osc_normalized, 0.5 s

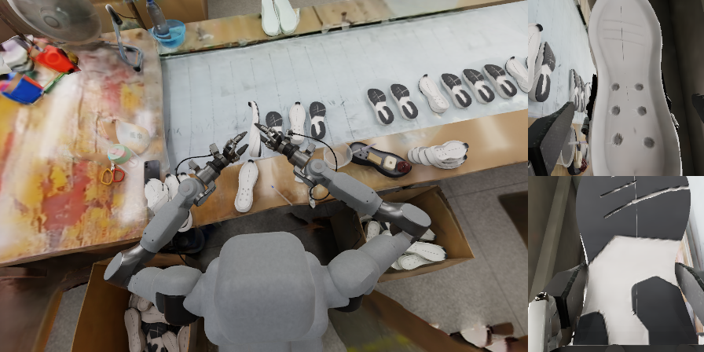R 583 -1 265, 64 77 0, 0 0 -100, 72. L 543 36 265, 68 -73 -1, 1 0 100, 90. Camera 44 -2 1119, 37 -2 -93, -6 -100 0

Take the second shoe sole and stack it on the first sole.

[0.001, -0.002, 0.001, 0.000, 0.000, 0.000, -0.05, 0.029, -0.162, 0.004, 0.002, 0.011, 0.003, -0.04]
